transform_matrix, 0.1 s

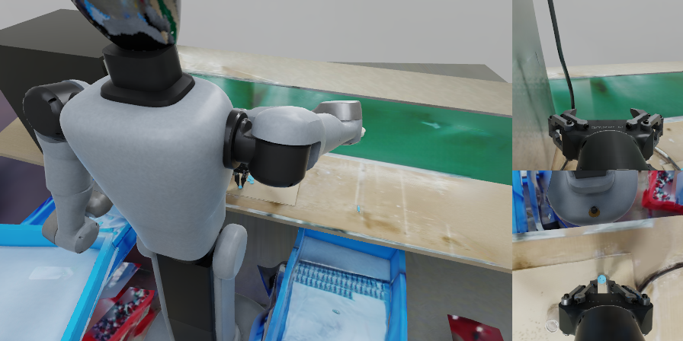R 380 -1 17, 0 1 -100, 10 99 1, 16. L 541 226 188, 95 -13 -29, -14 -99 -1, 102. Camera -384 -290 862, 70 21 -68, 28 -96 0
right matrix: -0.995 0.103 -0.003 0.380 0.103 0.995 0.006 -0.001 0.004 0.006 -1.000 0.017; gripper: 0.016
left matrix: 0.286 -0.140 0.948 0.541 -0.046 -0.990 -0.133 0.226 0.957 -0.005 -0.290 0.188; gripper: 0.102

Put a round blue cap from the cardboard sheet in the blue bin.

right matrix: -0.995 0.101 -0.001 0.380 0.101 0.995 0.008 0.000 0.001 0.007 -1.000 0.021; gripper: 0.011
